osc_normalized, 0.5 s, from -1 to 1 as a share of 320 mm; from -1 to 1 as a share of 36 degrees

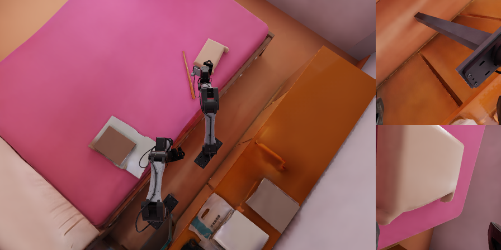R 370 -720 314, 35 -78 -52, 22 -47 85, 98. L 142 -82 480, -30 -30 -91, -53 -74 42, 98. Camera 56 -87 1728, 12 -15 -98, -79 -62 0

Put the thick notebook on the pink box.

[0.000, 0.000, 0.000, 0.000, 0.000, 0.000, -1.00, -0.350, 0.092, 0.071, -0.042, -0.260, -0.245, -1.00]
